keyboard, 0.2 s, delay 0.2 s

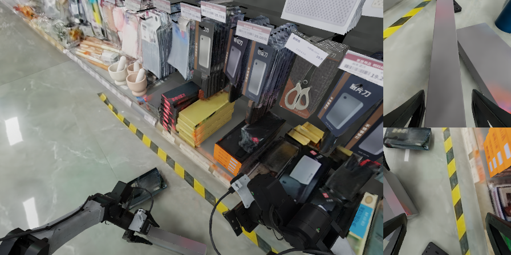R 127 615 248, -38 78 49, 79 0 62, 98. L -159 797 219, 77 58 -25, -30 0 -95, 58. Camera 886, -2 73 68, 100 2 0

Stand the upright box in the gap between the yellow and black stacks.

L> x4
